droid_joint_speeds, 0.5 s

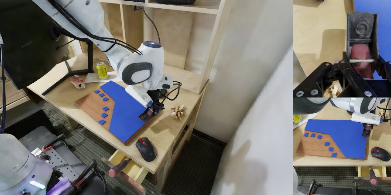R joints -19 18 -3 -130 4 150 -11, 505 -203 87, 2 0 -100, 27 96 1, 47. Camera 82 -477 616, 61 44 -65, 58 -82 -1

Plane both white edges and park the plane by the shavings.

[-0.09, 0.05, 0.01, 0.06, 0.00, 0.00, -0.24, 0.92]
